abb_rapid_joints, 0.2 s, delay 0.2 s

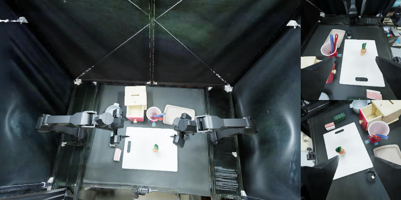R joints 3 70 77 -62 5 25, -2 -155 261, 6 57 -82, 92 -34 -17, 66. L joints 1 71 75 -45 0 0, 2 101 294, 1 -77 -64, -100 -1 0, 85. Camera -228 -34 1250, 39 1 -92, 2 -100 -1
T_ROB_R: MoveAbsJ [3.2,69.9,76.9,-62.1,5.5,25.1], vmax, fine, tool0;
T_ROB_R: g_MoveTo 66.5;
T_ROB_L: MoveAbsJ [0.6,70.5,75.2,-44.6,-0.2,-0.4], vmax, fine, tool0;
T_ROB_L: g_MoveTo 84.9;

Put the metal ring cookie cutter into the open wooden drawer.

T_ROB_R: MoveAbsJ [3.9,69.0,73.8,-64.7,7.2,33.2], vmax, fine, tool0;
T_ROB_R: g_MoveTo 59.8;
